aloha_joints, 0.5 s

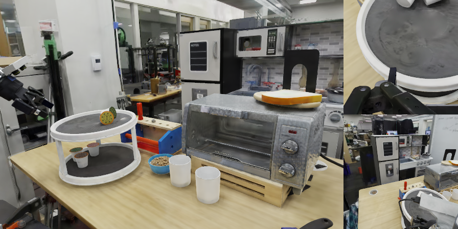R joints 53 19 8 -122 -59 117 -32, 405 378 239, 59 -44 -67, -70 -69 -17, 78. Camera -31 -427 433, 81 52 -28, 53 -85 -5
[0.923, 0.325, 0.132, -2.134, -1.025, 2.036, -0.557, 0.88]

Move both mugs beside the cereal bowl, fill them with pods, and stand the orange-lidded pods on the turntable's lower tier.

[0.648, 0.052, -0.003, -2.416, -0.764, 2.685, -0.570, 0.88]
